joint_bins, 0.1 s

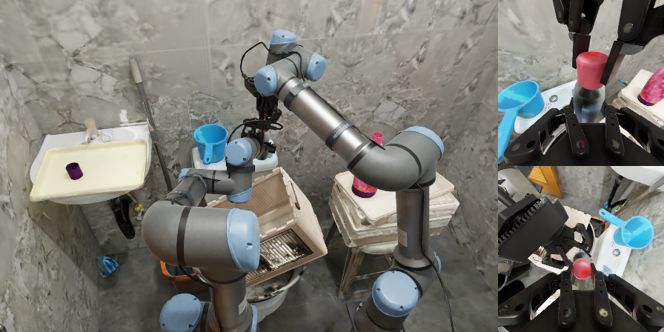R joints -53 -110 -53 -105 101 -74, 557 4 1037, -8 19 -98, 94 34 -1, 37. L joints -101 -89 -121 -3 78 7, 557 7 949, 77 -36 -53, -43 -90 0, 51. Camera -443 165 1761, 73 -8 -67, -11 -99 0

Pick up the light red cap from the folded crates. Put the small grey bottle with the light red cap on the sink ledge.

128 128 127 128 128 128 0 128 128 128 128 128 128 34
